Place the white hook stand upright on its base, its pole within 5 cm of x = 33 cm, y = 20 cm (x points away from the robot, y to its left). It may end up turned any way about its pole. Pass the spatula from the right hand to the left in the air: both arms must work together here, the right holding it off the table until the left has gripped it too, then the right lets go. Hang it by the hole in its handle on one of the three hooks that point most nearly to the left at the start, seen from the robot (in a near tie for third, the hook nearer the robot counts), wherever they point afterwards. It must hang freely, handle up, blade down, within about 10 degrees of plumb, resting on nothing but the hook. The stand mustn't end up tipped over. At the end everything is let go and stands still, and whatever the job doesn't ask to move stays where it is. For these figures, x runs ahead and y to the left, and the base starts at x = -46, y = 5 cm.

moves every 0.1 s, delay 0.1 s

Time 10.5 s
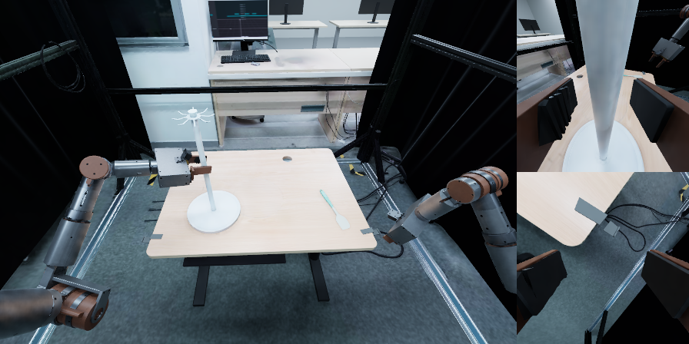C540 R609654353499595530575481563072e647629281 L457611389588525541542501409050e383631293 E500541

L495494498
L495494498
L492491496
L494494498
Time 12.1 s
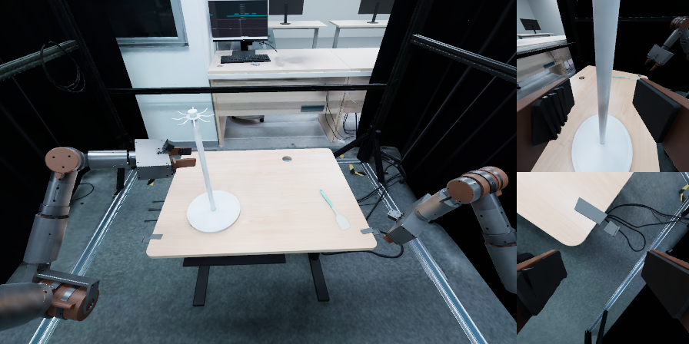C540 R609654353499595530575481563072e647629281 L448600385588526541542499409056e376629295 E500541

hold
L499500497500501500500e499500500
L496498490499505498500e496500499
L491495481498509495500e493499499
L486489472498512493500e491499498
L482482466499515491500e489498498
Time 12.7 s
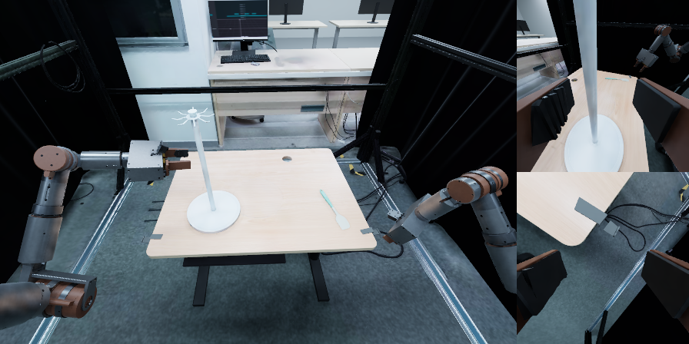C540 R609654353499595530575481563072e647629281 L445598378593522530532496405056e374629294 E500541

L478476464501515490500e488497498
L476472463504515489500e489498498
L476473466505513490500e491498498
L479478474505509492500e493499498
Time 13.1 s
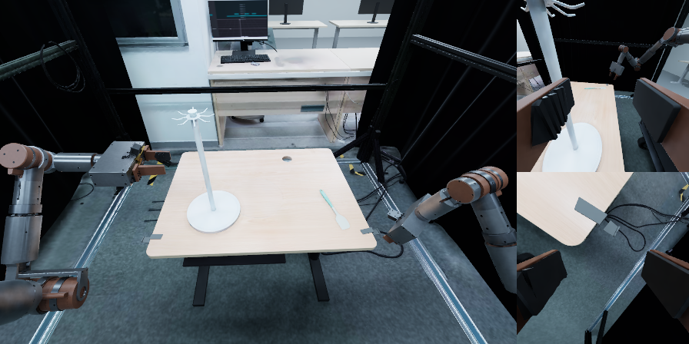C540 R609654353499595530575481563072e647629281 L436587361599507508508496400056e369628294 E500541

L487486484504505494500e495499498
L495495495501502498500e498500499
hold
hold
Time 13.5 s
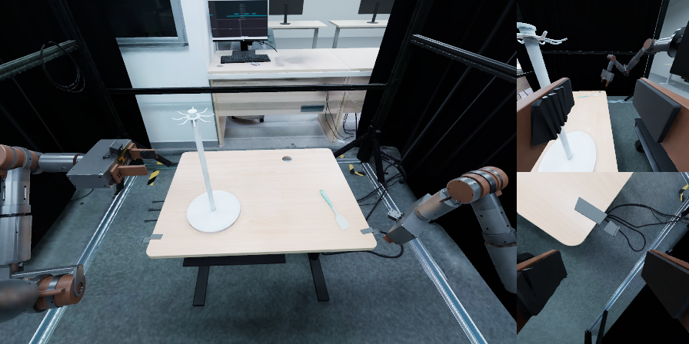C540 R609654353499595530575481563072e647629282 L431582355600500501501500400056e367627293 E500541

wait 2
R500501503e498500502
R498501510499503502500e493500506
R496501518498507504500e487500513
R493501526498509504500e481499519
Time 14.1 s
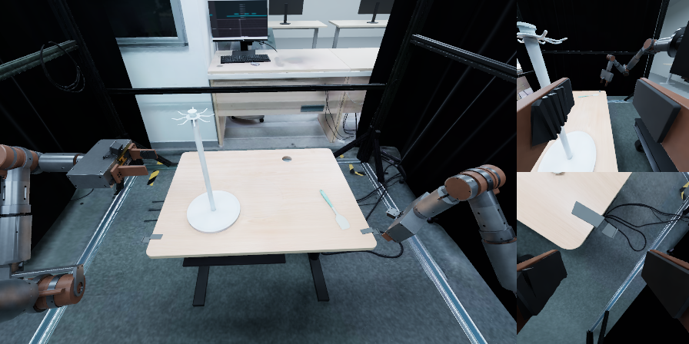C540 R609654356499596529577483561072e645629284 L431582355600500501501500400056e367627293 E500541

R490502532497511505500e475497525
R486502537496512506500e470494529
R481501538495511506500e466490533
R476500537494511505500e464486534
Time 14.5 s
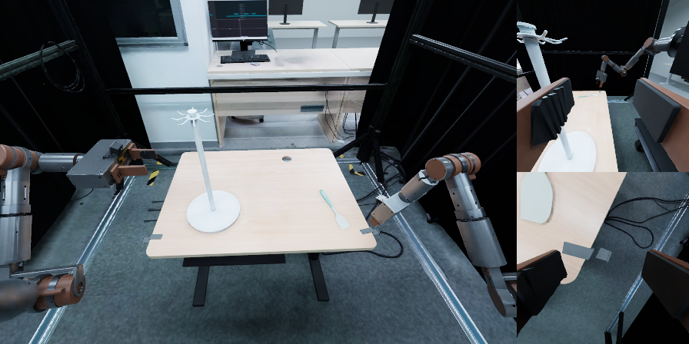C540 R604655370496597524588492548072e634627294 L431582355600500501501500400056e367627293 E500541

R471500535493510504500e462482535
R467497532493508503500e461479534
R465495528493507502500e461475532
R463493523493505501500e462472529
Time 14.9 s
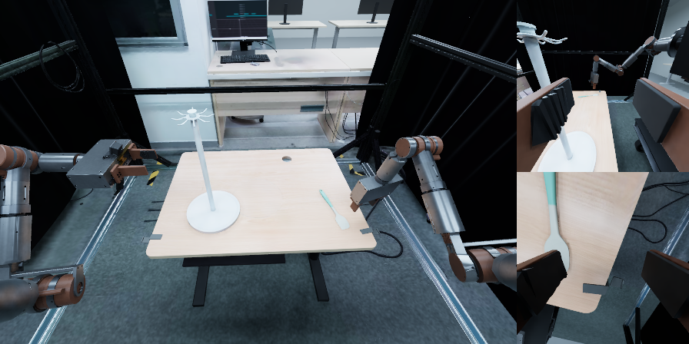C540 R592656384494599513594501534072e617619309 L431582355600500501501500400056e367627293 E500541

R465491518494503499500e464471526
R468489514495502498500e468471522
R471490510495502497500e472473518
R477490507496501497500e477476514
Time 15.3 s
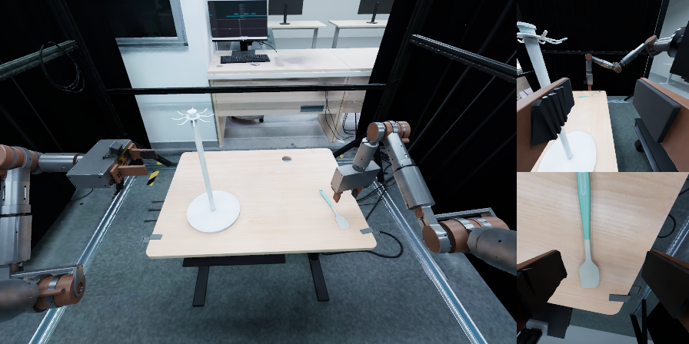C540 R578653391497600504596502529072e603607319 L431582355600500501501500400056e367627293 E500541

R483491504498500498500e483483509
R490495502e491491505
R496498501e497496502
hold
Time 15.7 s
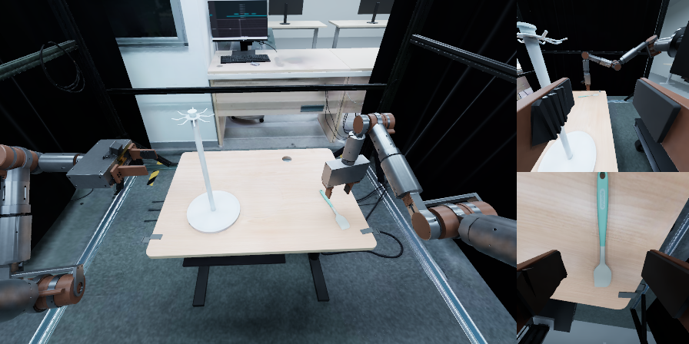C540 R572650393499600501596500528072e597601322 L431582355600500501501500400056e367627293 E500541

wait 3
R500517498e500506496
R501548493e501521487
R501554490e501524485
R501527492e500511493
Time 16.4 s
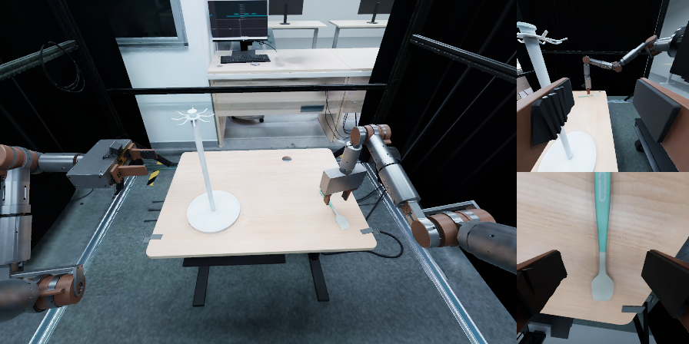C540 R573662391499600501596500528072e597606320 L431582355600500501501500400056e367627293 E500541

R500506497
hold
hold
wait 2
R500501500499500500482
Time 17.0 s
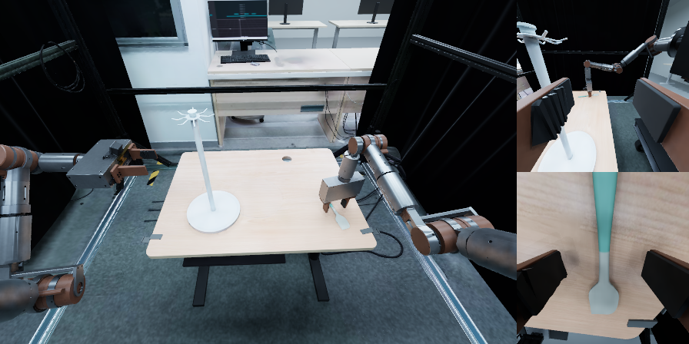C540 R573667390500600500596500528072e597609318 L431582355600500501501500400056e367627293 E500541

R500502500499501500482
R500502501500500500494
R500504500
R500503500
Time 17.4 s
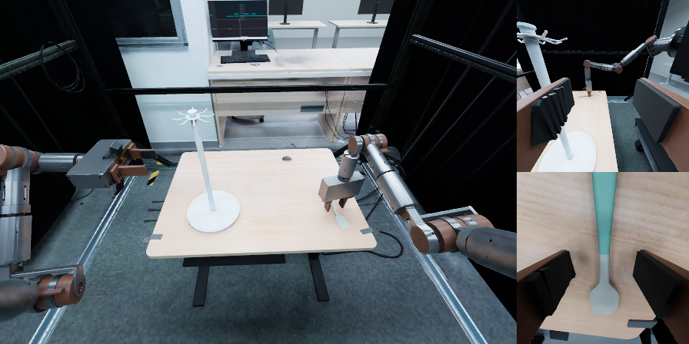C540 R572667391499600501596500528055e597608318 L431582355600500501501500400056e367627293 E500541

R500503499
R500503499500500500489
R500503500500500500489
R500503500
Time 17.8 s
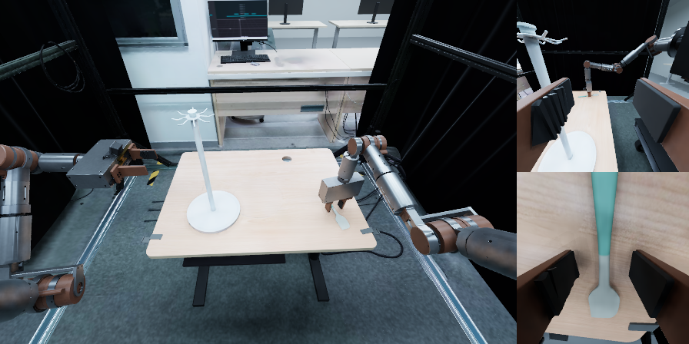C540 R572668390499600501596500528047e597608318 L431582355600500501501500400056e367627293 E500541

R500503499
R500503500500500500489
R500503500500500500489
R500503499
